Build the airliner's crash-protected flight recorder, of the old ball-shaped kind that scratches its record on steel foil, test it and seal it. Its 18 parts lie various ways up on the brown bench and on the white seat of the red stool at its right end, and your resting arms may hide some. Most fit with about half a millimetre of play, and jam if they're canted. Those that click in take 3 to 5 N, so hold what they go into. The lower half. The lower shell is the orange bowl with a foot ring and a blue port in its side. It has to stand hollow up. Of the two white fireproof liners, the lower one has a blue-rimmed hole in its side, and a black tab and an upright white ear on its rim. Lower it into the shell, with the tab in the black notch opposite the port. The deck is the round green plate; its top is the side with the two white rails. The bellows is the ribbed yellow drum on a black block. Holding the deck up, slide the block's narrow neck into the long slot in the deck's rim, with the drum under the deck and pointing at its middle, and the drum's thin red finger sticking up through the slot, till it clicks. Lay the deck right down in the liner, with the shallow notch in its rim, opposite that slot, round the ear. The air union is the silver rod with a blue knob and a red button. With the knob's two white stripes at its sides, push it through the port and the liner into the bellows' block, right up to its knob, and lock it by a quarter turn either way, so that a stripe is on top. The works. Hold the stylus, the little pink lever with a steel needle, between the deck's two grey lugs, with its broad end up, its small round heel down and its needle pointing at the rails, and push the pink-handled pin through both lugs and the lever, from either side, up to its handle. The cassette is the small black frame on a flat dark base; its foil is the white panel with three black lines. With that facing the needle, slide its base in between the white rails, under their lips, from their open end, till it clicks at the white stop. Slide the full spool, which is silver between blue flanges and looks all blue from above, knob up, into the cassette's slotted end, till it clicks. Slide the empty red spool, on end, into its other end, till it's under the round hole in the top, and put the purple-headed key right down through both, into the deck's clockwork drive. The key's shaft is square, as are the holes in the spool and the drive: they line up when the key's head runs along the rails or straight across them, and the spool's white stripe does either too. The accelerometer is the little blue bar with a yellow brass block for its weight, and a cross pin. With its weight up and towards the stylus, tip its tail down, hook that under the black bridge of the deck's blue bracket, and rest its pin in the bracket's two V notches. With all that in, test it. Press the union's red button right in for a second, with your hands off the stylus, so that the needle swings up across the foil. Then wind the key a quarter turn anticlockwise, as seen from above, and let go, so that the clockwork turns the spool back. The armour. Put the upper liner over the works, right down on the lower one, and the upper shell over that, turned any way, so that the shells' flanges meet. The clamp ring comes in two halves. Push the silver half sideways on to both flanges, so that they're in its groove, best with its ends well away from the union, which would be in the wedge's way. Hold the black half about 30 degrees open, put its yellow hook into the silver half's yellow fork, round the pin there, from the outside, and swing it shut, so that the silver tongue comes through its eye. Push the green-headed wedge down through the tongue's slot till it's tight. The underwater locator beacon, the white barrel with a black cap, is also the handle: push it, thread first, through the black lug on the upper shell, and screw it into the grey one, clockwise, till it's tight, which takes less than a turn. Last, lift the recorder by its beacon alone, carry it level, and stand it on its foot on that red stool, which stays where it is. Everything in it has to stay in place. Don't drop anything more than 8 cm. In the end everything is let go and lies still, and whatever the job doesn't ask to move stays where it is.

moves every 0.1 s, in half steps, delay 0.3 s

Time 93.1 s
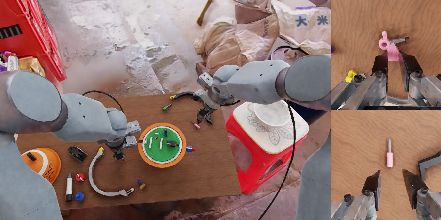C561 R538717360486599497573512567030e574575304 L448727317486599494543501410014e437571292

L500508502
Le492506501
L500500502502500500516e490502499
L500500500500500500516
